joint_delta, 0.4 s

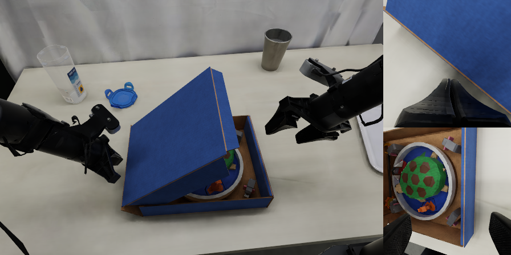R joints 6 73 -39 34 50 -10, 229 -173 164, 19 48 -86, -1 -87 -49, 77. L joints -5 94 -30 -61 23 104, 261 197 63, 26 -34 -90, -81 -59 0, 0. Camera -49 37 548, 63 -4 -78, -9 -100 -2

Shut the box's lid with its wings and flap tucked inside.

R500500500500500500501 L507538494512493532500
